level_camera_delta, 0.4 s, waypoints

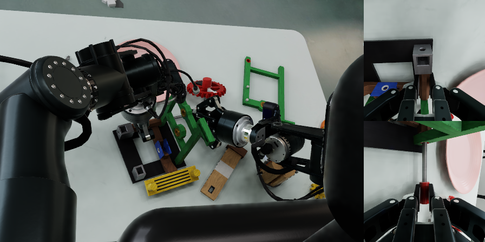R 254 829 472, -51 67 53, -26 -71 65, 15. L 126 826 426, 20 97 13, -39 -5 92, 19. Camera 857, 23 85 47, 96 -27 0

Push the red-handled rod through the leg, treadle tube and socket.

R500500502499496501485 L503500499500501499485
